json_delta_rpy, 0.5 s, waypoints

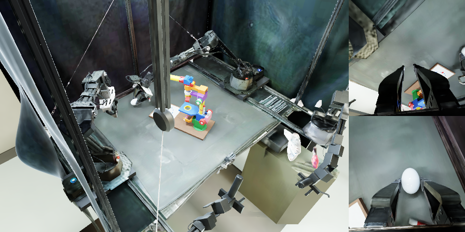R 301 111 38, 16 67 -73, 97 -25 -2, 35. L 143 315 182, -9 -5 -99, 79 -61 -4, 17. Camera -682 661 1017, 54 -46 -71, -66 -75 0

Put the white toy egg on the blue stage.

{"right": {"position": {"x": -106.4, "y": -114.6, "z": 114.8}, "rotation": {"roll": 14.5, "pitch": -0.2, "yaw": 10.4}, "grip": 0.00}, "left": {"position": {"x": -0.2, "y": -0.1, "z": 0.2}}}
